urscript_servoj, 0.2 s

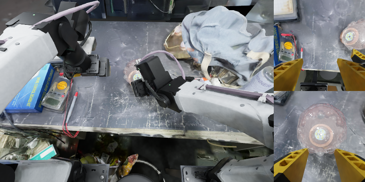R joints 38 94 50 -6 10 12, 338 1 67, 60 26 -76, 39 -92 -1, 61. L joints -9 87 76 -63 -2 -10, 324 189 158, 27 1 -96, 3 -100 0, 84. Camera 35 15 571, 46 3 -89, 2 -100 -2
servoj([0.6636, 1.6359, 0.8680, -0.1055, 0.1681, 0.2029]) # right
rq_move(90) # right
servoj([-0.1528, 1.5271, 1.3319, -1.1026, -0.0399, -0.1691]) # left
rq_move(27) # left

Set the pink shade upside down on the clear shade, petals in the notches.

servoj([0.6580, 1.6363, 0.8663, -0.1054, 0.1434, 0.2044]) # right
rq_move(55) # right
rq_move(25) # left
